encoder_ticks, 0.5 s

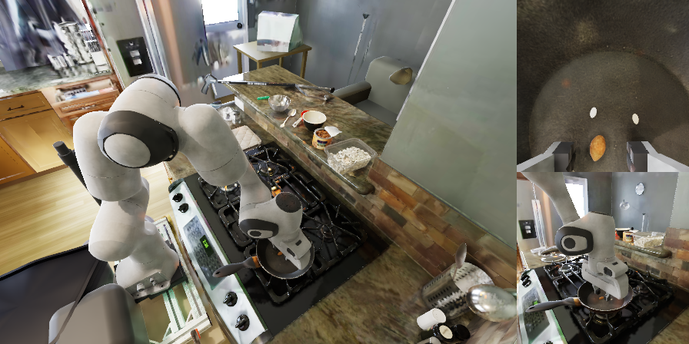R joints -24 13 -5 -147 4 161 3, 388 -221 83, 0 0 -100, 17 -99 0, 38. Camera 109 -512 872, 38 60 -71, 85 -53 0
1769,2201,1996,371,2089,3879,2080,38

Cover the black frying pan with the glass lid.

1769,2198,1998,370,2090,3872,2081,39
